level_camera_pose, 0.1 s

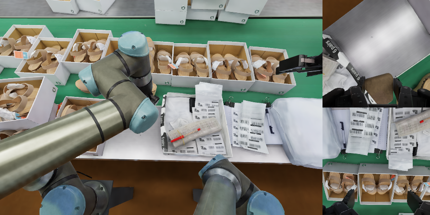R 380 351 295, 1 89 46, -100 -1 5, 87. L -75 577 321, 0 100 0, -79 0 61, 50. Camera 757, -1 89 46, 100 1 0
R595588324501589546400499505087 L481644330500600500421500561050

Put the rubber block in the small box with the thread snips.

L475644349500600500415500553010
